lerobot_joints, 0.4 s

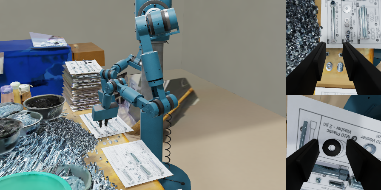R joints 113 -94 25 69 20 -91 22, 291 -189 26, -7 -12 -99, -64 76 -5, 39. L joints -76 -81 142 -115 -1 74 13, 292 166 101, 18 -40 -90, -90 -43 1, 25. Torso joints 414. Base. Camera 101 1785 873, -2 -94 -34, -100 3 0
{"right_j1.pos": 113.1, "right_j2.pos": -93.6, "right_j3.pos": 24.6, "right_j4.pos": 69.5, "right_j5.pos": 19.9, "right_j6.pos": -91.0, "right_j7.pos": 21.6, "right_grip.pos": 55, "left_j1.pos": -76.2, "left_j2.pos": -80.5, "left_j3.pos": 142.4, "left_j4.pos": -115.1, "left_j5.pos": -0.7, "left_j6.pos": 73.9, "left_j7.pos": 12.9, "left_grip.pos": 35, "t1.pos": 414.0, "forward.pos": 0.0, "left.pos": 0.0, "turn_left.pos": 0.0}

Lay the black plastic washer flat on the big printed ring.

{"right_j1.pos": 115.1, "right_j2.pos": -94.1, "right_j3.pos": 27.3, "right_j4.pos": 80.6, "right_j5.pos": 20.9, "right_j6.pos": -104.2, "right_j7.pos": 23.3, "right_grip.pos": 53, "left_j1.pos": -76.2, "left_j2.pos": -80.5, "left_j3.pos": 142.4, "left_j4.pos": -115.1, "left_j5.pos": -0.7, "left_j6.pos": 73.9, "left_j7.pos": 12.9, "left_grip.pos": 33, "t1.pos": 414.0, "forward.pos": 0.0, "left.pos": 0.0, "turn_left.pos": 0.0}
